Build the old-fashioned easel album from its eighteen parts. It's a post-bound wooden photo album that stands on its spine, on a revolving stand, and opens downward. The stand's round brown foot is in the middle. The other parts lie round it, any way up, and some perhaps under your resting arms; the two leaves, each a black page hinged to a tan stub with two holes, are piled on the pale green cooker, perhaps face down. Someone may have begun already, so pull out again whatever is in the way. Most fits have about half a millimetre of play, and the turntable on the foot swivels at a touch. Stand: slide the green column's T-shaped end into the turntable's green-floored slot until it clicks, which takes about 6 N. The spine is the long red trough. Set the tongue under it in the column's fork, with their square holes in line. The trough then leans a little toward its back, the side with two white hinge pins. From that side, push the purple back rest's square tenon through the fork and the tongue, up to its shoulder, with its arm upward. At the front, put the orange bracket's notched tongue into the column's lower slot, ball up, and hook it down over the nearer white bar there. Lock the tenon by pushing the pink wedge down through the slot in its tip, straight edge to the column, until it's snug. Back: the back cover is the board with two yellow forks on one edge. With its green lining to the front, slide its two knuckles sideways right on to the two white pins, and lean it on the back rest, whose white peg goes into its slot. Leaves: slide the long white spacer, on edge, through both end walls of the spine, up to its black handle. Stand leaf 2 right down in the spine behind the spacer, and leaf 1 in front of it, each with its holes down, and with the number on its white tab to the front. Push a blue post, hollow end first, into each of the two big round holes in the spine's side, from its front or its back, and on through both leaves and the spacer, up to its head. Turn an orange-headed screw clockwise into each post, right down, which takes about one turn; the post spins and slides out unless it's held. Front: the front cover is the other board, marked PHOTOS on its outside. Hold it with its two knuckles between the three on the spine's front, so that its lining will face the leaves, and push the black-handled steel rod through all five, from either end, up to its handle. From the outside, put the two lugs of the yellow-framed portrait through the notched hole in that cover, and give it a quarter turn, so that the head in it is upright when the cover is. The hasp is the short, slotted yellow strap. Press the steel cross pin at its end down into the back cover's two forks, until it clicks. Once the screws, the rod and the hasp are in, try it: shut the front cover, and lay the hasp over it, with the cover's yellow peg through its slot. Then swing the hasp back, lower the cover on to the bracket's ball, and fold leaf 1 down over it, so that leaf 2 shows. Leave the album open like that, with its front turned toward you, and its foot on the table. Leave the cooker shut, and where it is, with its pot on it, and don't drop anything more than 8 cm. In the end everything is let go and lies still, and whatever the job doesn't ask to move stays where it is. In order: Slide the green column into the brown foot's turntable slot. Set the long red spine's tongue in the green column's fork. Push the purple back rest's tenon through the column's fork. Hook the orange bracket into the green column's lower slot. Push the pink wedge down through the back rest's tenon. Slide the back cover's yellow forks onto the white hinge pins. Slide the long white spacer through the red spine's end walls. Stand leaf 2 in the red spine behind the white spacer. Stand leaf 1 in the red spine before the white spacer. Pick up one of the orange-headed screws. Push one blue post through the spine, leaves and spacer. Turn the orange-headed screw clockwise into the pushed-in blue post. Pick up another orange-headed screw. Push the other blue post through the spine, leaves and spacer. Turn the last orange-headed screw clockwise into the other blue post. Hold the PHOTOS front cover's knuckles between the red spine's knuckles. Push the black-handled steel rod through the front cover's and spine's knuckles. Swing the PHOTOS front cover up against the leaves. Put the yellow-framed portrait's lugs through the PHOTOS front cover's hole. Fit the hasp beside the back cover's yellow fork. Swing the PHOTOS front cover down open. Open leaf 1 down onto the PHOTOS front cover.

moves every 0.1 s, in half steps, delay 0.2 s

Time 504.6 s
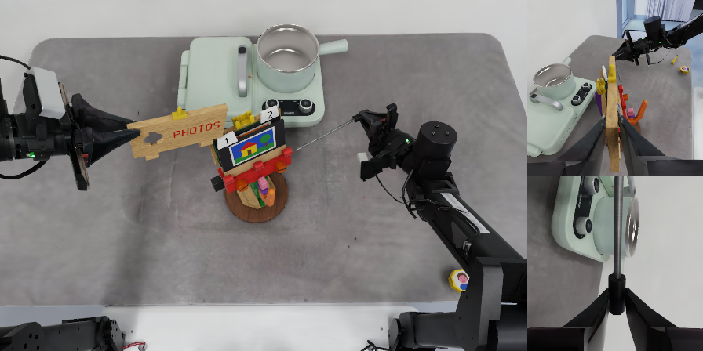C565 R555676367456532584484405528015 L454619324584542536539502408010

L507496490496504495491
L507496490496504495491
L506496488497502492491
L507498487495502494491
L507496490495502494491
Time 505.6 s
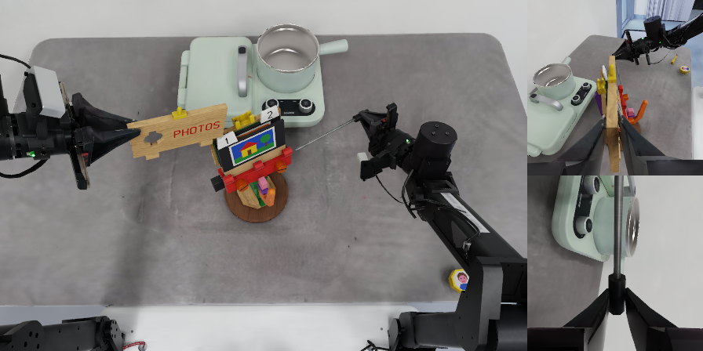C565 R555677367456532584484405528015 L454619324584542536539502408010

L507496490495502494491
L507496490496504495491
L507498490496504495491
L507498490495504494491
L507498490495502494491
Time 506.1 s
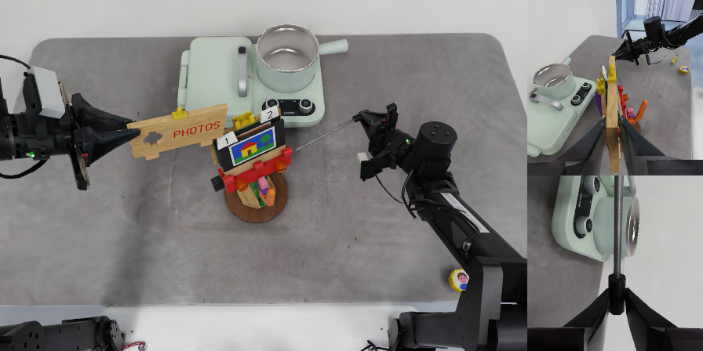C565 R555677367456532584484405528015 L454619324584542536539502408010

L507498490495502494491
R502500499498504497490 L507498490495502494491
R502502499496508495490 L505498491495504494491
R499500498498506497490 L505498491496504495491
L507498490495504494491
L507496490495502494491
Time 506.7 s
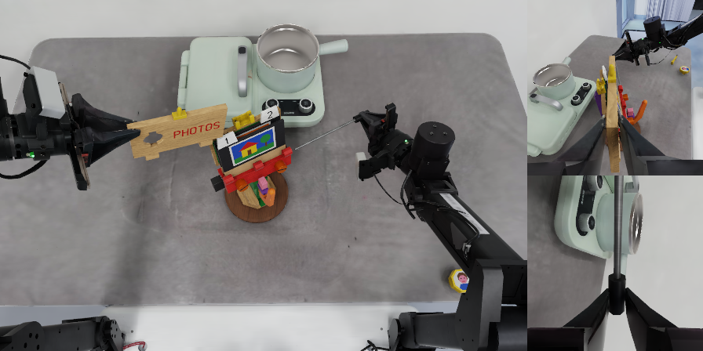C565 R555677367459534585483406530015 L454619324584542536539502408010

L507496490495502494491
L507496490498504494491
L507496490498504494491
L507496490495504494491
L507496490495504494491
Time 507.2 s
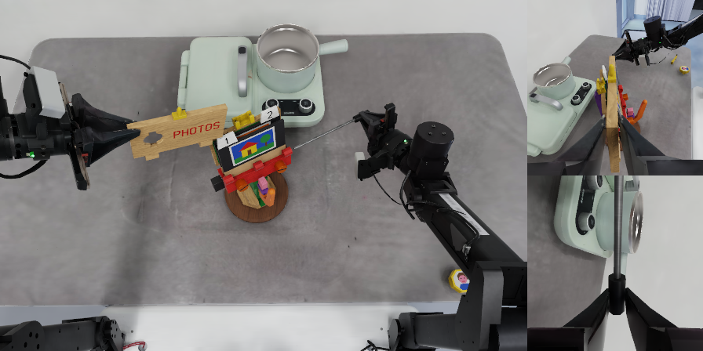C565 R555677367459535585483406530015 L454619324583542536539502408010

L507498490495502494491
L509496488498502494491
L507496490498504494491
L507498490495504494491
L507498490495504494491
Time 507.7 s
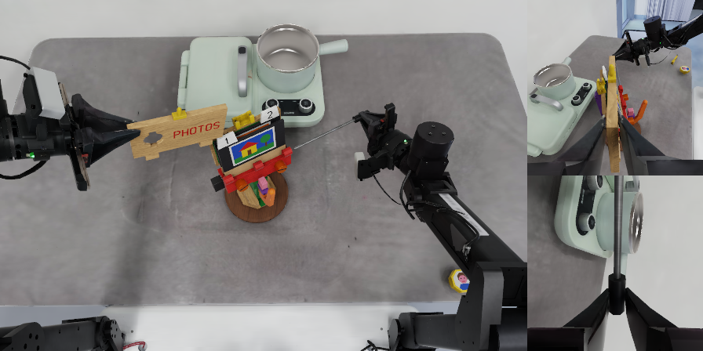C565 R555677367459535585483406530015 L454619324583541536539503408010

L507496490495502494491
L507496490495502494491
R497500500500500500504 L507496490495504494491
R493500498 L507496490495504494491
R492500496 L507496490495504494491
R494500495 L507496490496502495491
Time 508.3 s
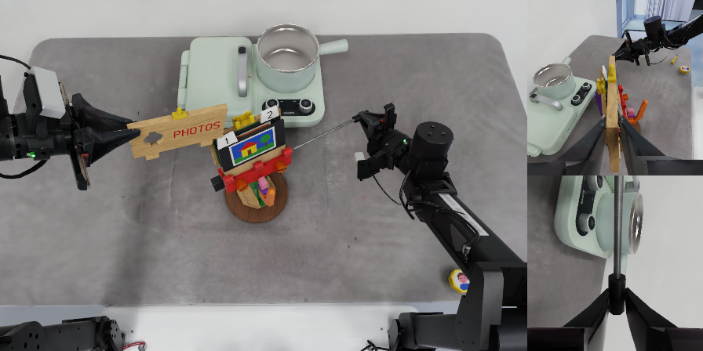C565 R554677367459534585483406530015 L454619324584542536539502408010

R492502493 L507496490496502495491
R492504493 L507496490496502495491
R492504493 L507498490495504494491
R494504495 L505498491495504494491
R492502496 L507498490495502494491
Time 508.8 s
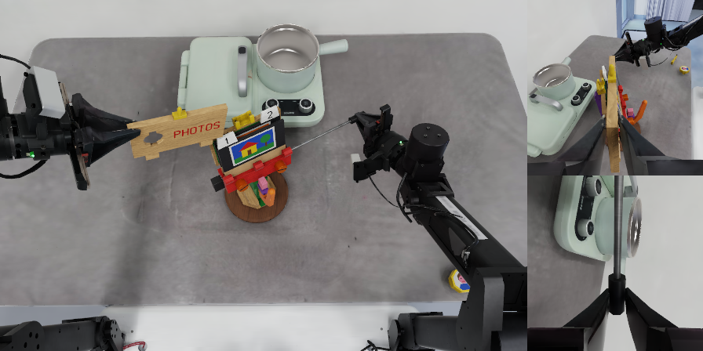C565 R552677366459535585483406530015 L455619324584542536539502408010

R492502496 L507496490498502494491
R495502496 L507496490498502494491
L507498490495504494491
L507498490495504494491
L507498490495504494491
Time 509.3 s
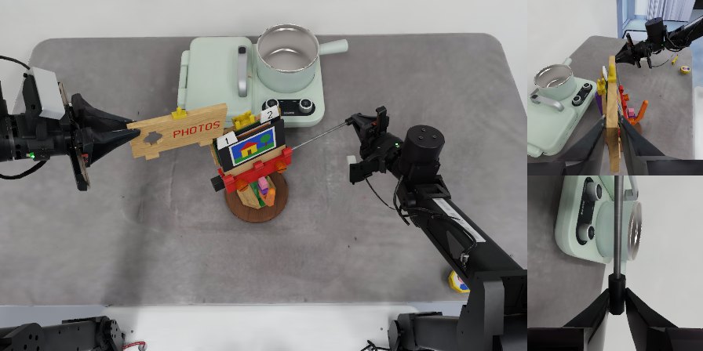C565 R551677365459535584483406530015 L454619324583541536539503408010

L507496490495504494491
L507496490495504494491
L507496490495504494491
L507496490495502494491
L509496488495502494491
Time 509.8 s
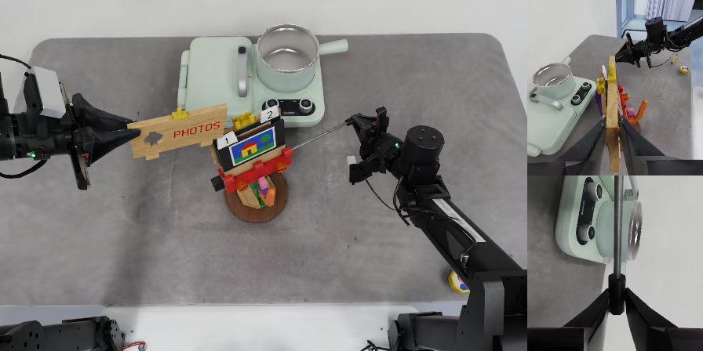C565 R551677365459535585483406530015 L454619324584542536539502408010

L507496490498504494491
L507498490496504495491
L507498490495504494491
L507498490495502494491
L507496490495502494491
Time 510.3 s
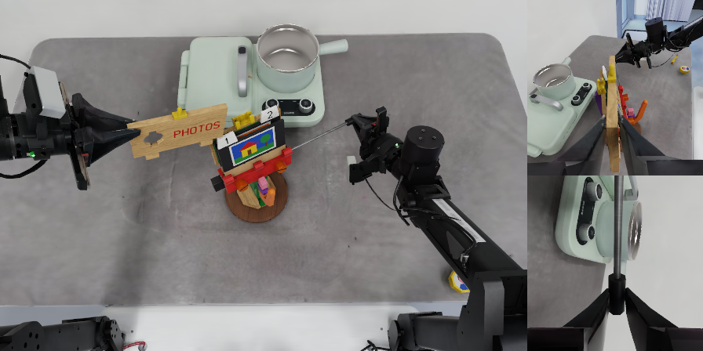C565 R551677365459535585483406530015 L455619324584542536539502408010

L507496490495502494491
L507498490495504494491
L507498490496504495491
L511476494507502490491
L514452499517500487491
L536452498525502486491
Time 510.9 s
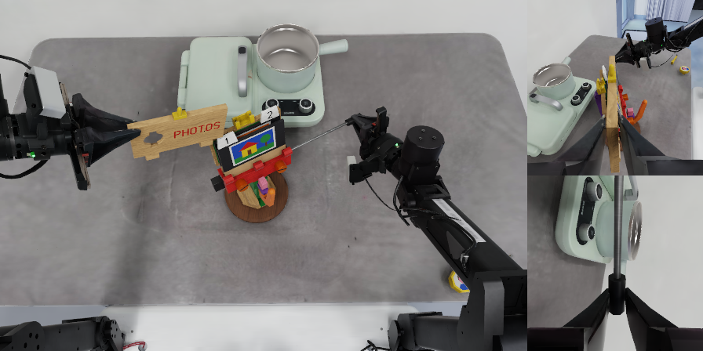C565 R551677365459535585483406530015 L455617324584539538540505408010

L555468493525502490491
L562502495518500494491
L560528499510496497491
L557540502506494498491
L551546501503492498491
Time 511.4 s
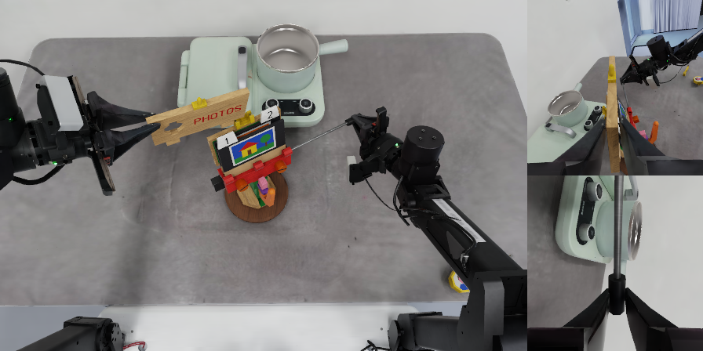C565 R551677365459535585483406530015 L466615323585529543539520410010

L548550501502492496491
L547552499502494496491
L533534500
L531536501500496497491
L534546499
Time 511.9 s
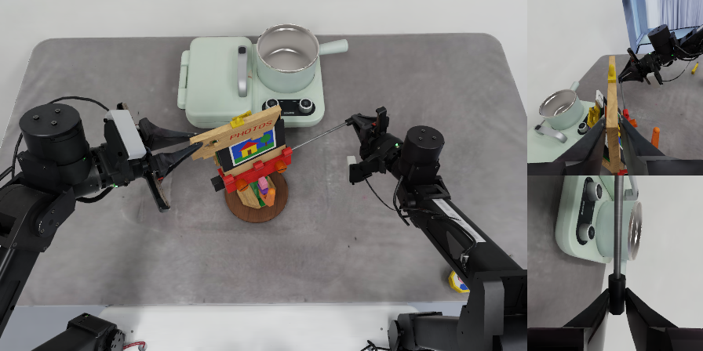C565 R551677365459535585483406530015 L478629323583529548544521413010

L535548496500496497491
L520526500
L516518501
L516518498
L518524497
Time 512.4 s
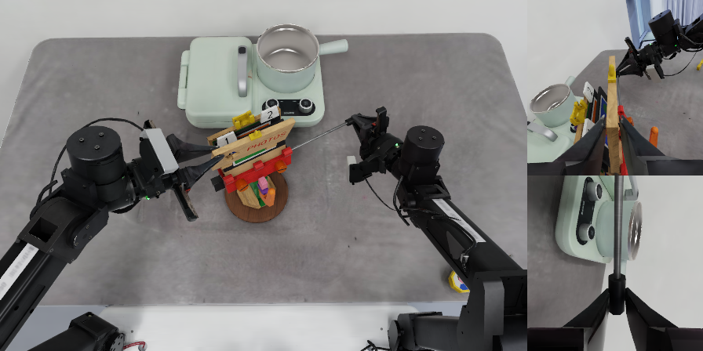C565 R551677365459535585483406530015 L484637323582528551546522414010

L514520499
L512514499
L510512497
L510512497
L509512498
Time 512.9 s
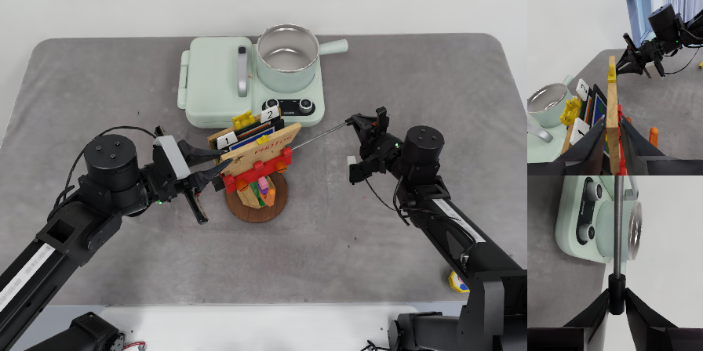C565 R551677365459535585483406530015 L487642324582528551546522414010

L509512498
L508510497
L505506496
L502500496
L502500496
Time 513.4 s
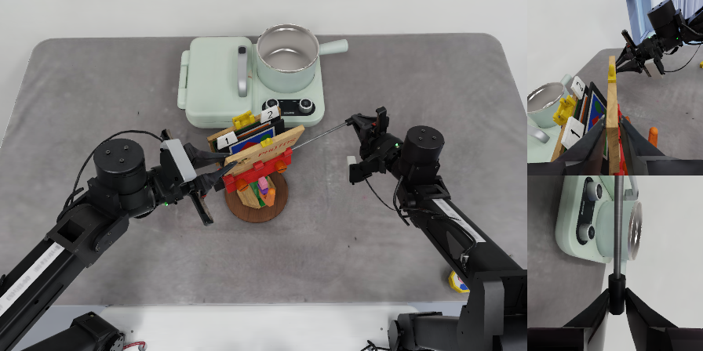C565 R551677365459535585483406530015 L488645324582528551546522414010

L502500496
L502500496
L502500496
L502500496
L501500494
L501500494
L502500496
L502500496
L504500495
L502500496
L502500496
L502506496
L500510497
L499512498
L499510498
L502512499
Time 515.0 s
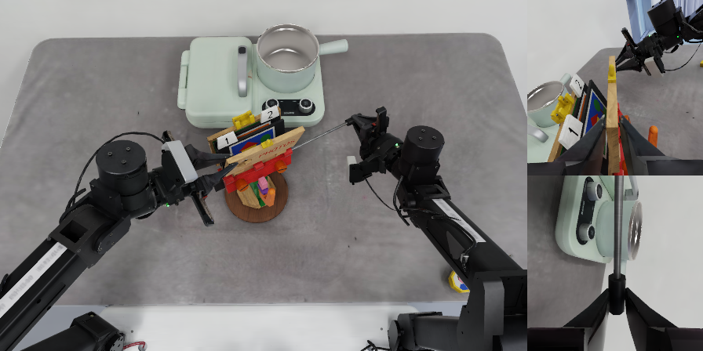C565 R551677365459535585483406530015 L488646324581528551546522414010

L502508496
L502504496
L502500496
L501500494
L501500494
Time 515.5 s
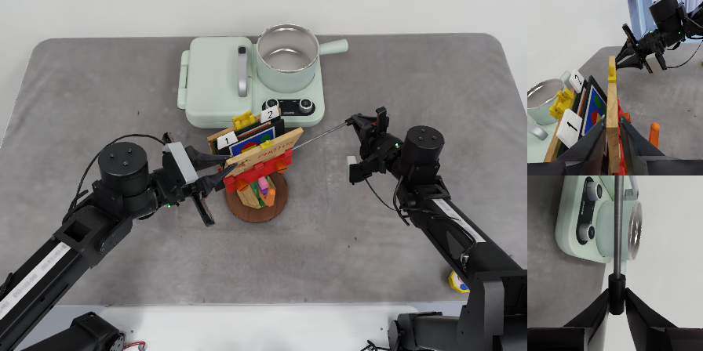C565 R551677365459535585483406530015 L488648325581528551546522414010

L501500494
L501500494
L501500494
L502500496
L502500496
L502500496
L502498496
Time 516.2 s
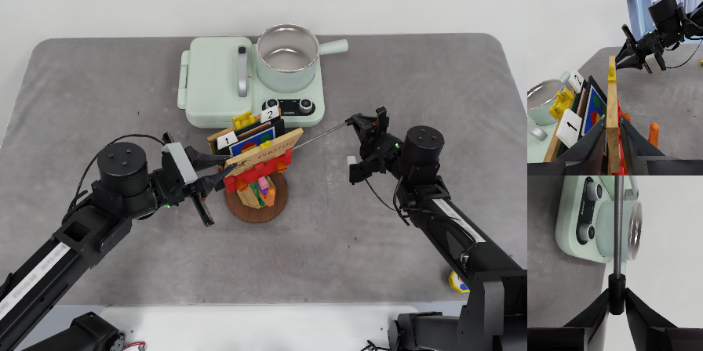C565 R551677365459535585483406530015 L488648324582528550546521414010

L502498496
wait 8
L498510501497500500491
L498518504
L500514507
L503504508
L502500503
L500498503
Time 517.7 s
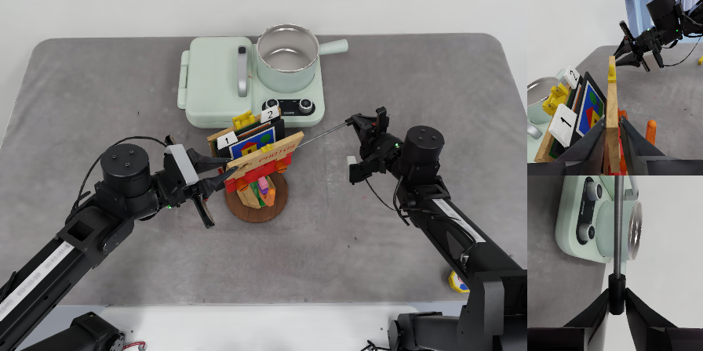C565 R551677365460535585483406530015 L488650325582528549545520413010

L496504501504500495491
L493508500505500491491
L491506502507502490491
L495504504505500494491
L496504505
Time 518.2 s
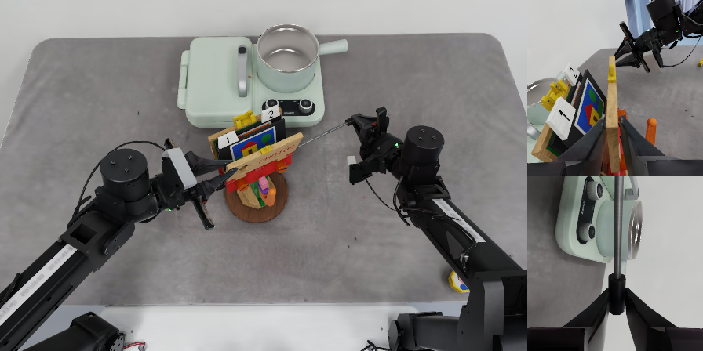C565 R551677365460535585483406530015 L487652324584524549546520413010

L495506504
L495508504
L495506504
L498502504
hold
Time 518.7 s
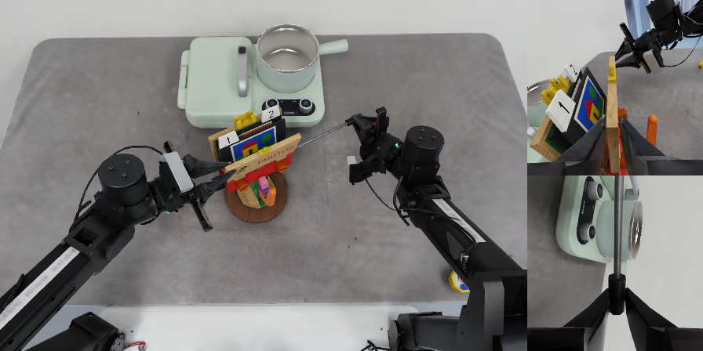C565 R551677365460535585483406530015 L487654324584522550546520413010

hold
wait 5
L498498504500500503504
L500498503
hold
hold
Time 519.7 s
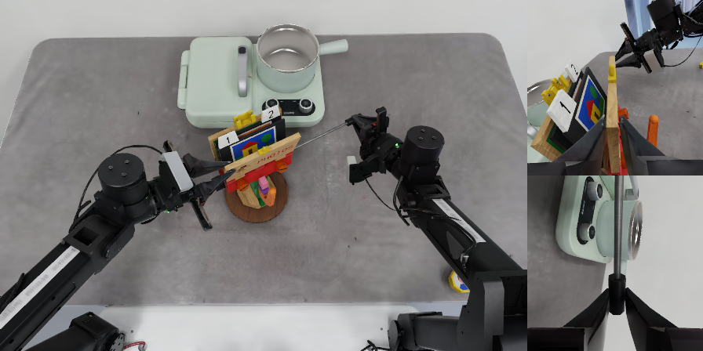C565 R551677365460535585483406530015 L487654325584523550546520413010

R496504498 L500500500
R490506497500498500500 L498500501
R490508497
R495506496
R496506498 L500500500
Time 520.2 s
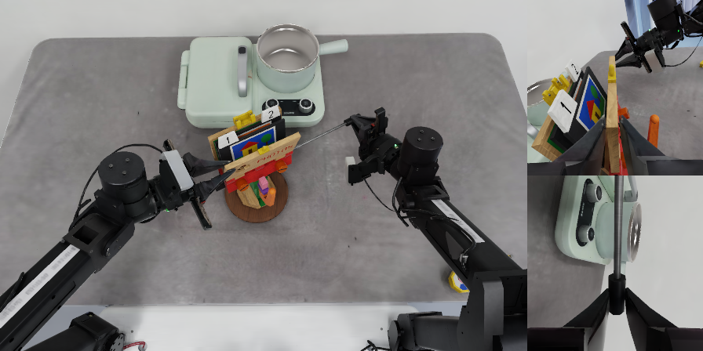C565 R550677364459534585483406529015 L486654325584523550546520413010

R496508498 L502500499
R496506498 L502500496
R498506497 L502498499
R496506495 L502498499
R496506495 L500498500
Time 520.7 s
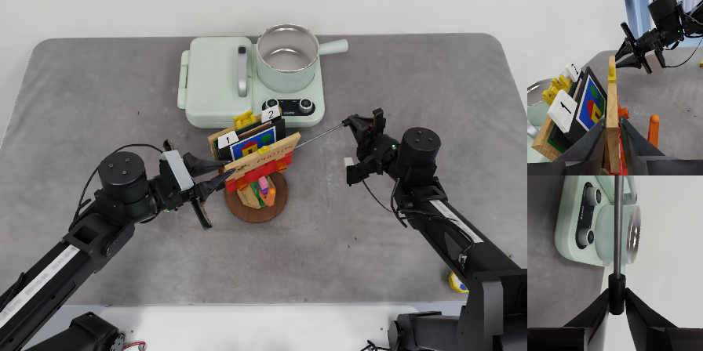C565 R549677364458534584484406529015 L486654325584523550546520413010

R496506495 L498498501
R498506497 L500498500
R498506497 L500500500
R498506497
R498506497
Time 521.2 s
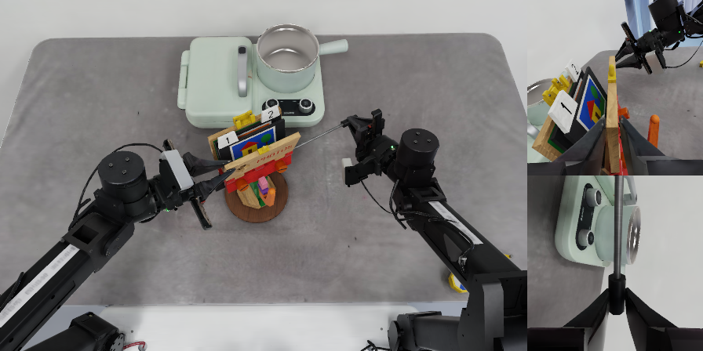C565 R548677364459534585484406529015 L486654325584523550546520413010

R498506497
R498506497
R498506497
R498506497
R499504498
R499504498
R499504498
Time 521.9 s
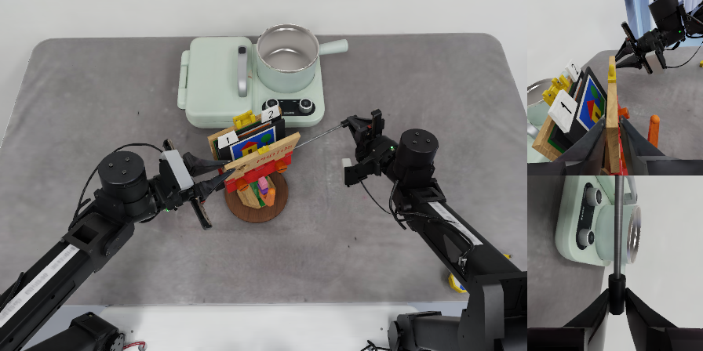C565 R548677364459534585484406530015 L486654325584523550546520413010

R497504500
R497502500
R499504498
R499504498
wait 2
R497502500
R491504495500500500507 L500500500500500500507
R484506489500498500500 L499498498
R476502485
R477496487
R476494488
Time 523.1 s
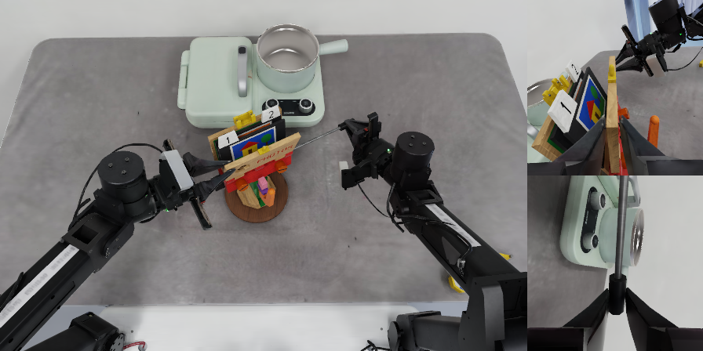C565 R546678362459535584483406530015 L486653325584523549545520413010

R476496488
R477496490
R481498492
R484498495
R481500495
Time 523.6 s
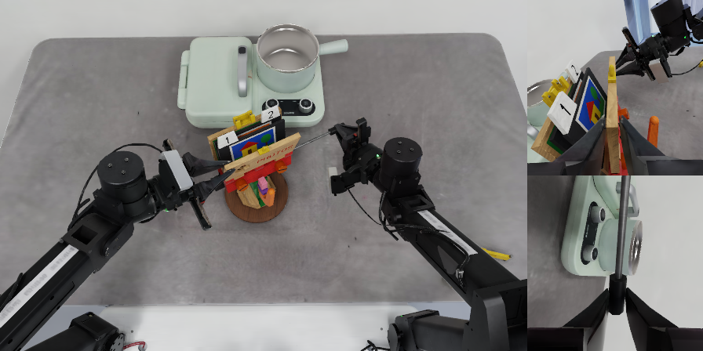C565 R541678359460534585482406530015 L486653325584523549545520413010

R484496495
R487494493498496504500
R487496490498494504500
R486498488499494506500
R484500489499494506500
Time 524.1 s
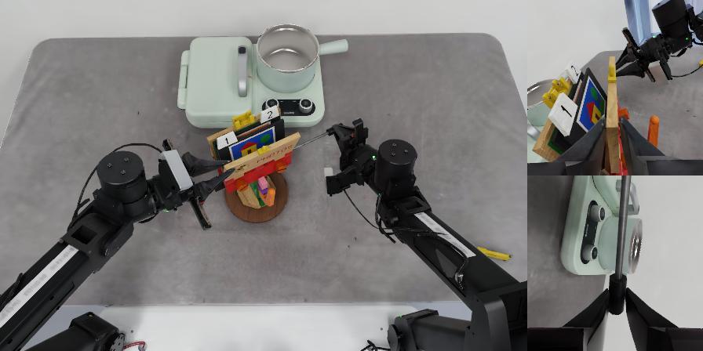C565 R540678359461535585482406530015 L486653325584523549546520413010

R488502494
R489502499
R488502501
R493500500
R493496498498500501500
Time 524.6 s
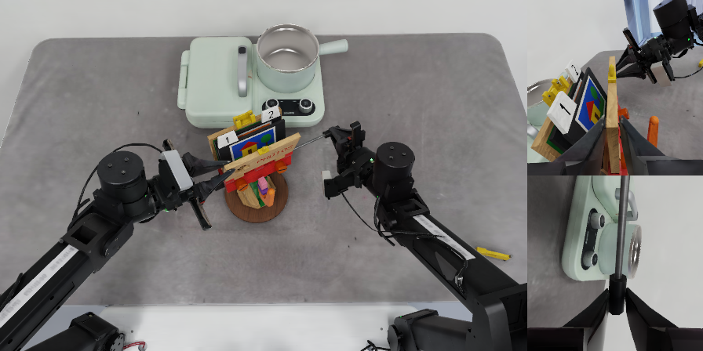C565 R538678358459534585483406529015 L486653325584523549545520413010

R495496496
R495498496
R493498498
R493498498
R494498499
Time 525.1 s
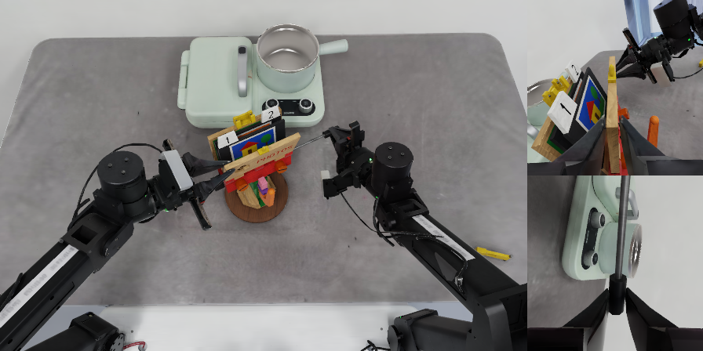C565 R538678358460535585483406530015 L486653325584523549545520413010

R494498499
R494498499
R494498499
R494498499
R494498499
R494498499
R494498499
R496498498
R490500493500500503500 L500500500501500502500
R483502491498500507500 L500500500502502503500
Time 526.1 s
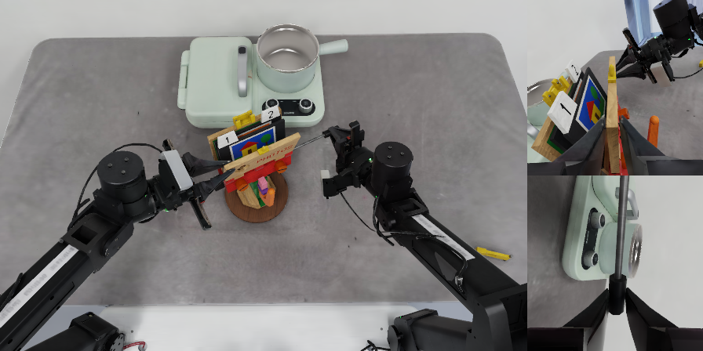C565 R538678358460535585483406531015 L486653325584523549546520413010

R477500487498500507500
R473500485
R467502480
R460502478497492502500
R461502479497492502500
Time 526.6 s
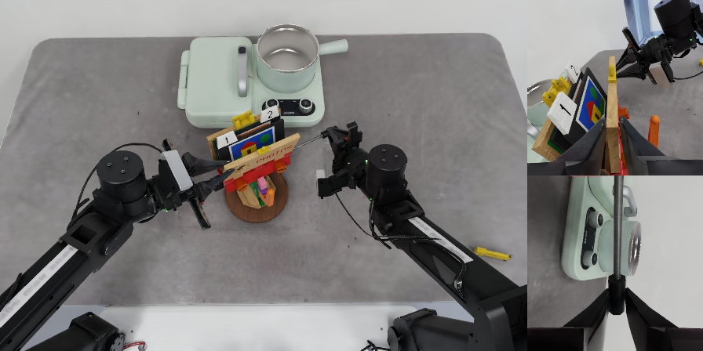C565 R536677357463534587486406531015 L486653325584524549545521413010

R473504485
R487502493
R495502496
R495502496 L498500501
R496500495 L500502500
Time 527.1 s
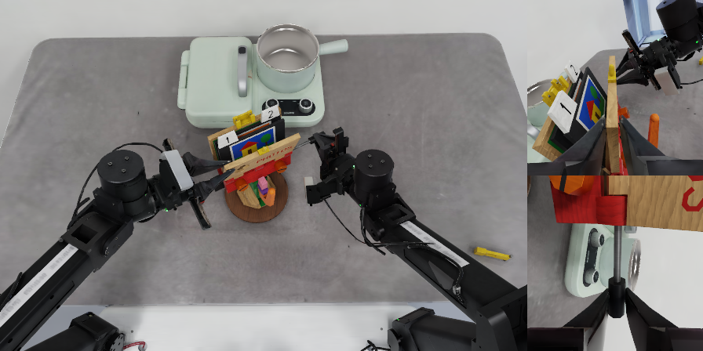C565 R529677353459535584486406532015 L486653325584524549545522413010

R498500497
R499502496 L503502498
R499502496 L502500496
R499502496 L500498497
R500502497 L502498499
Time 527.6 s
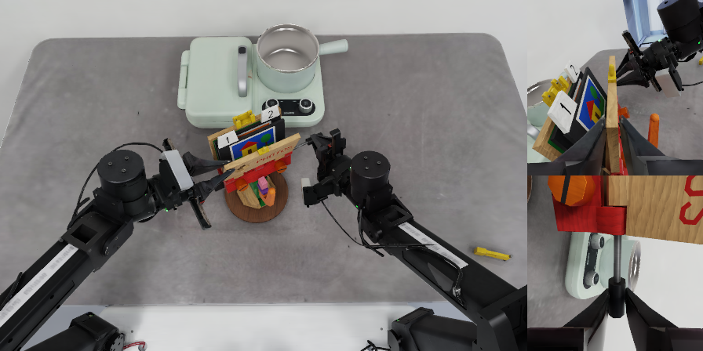C565 R528677353459535584486406532015 L486653325584524549545522413010

R500504497 L500498500
R499504498 L498498501
R502502499 L500500500
R502502499
hold
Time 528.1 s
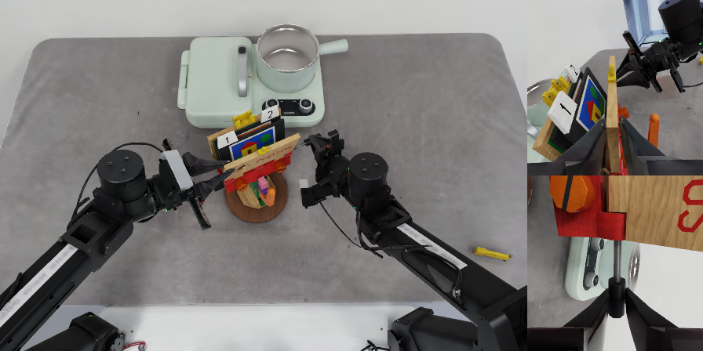C565 R527677352459535584486406531015 L486653325584524549545522413010

hold
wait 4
R495502496 L500500500499498498500
R488502494499498498500 L498498501496498498500
R484502492
R480502490
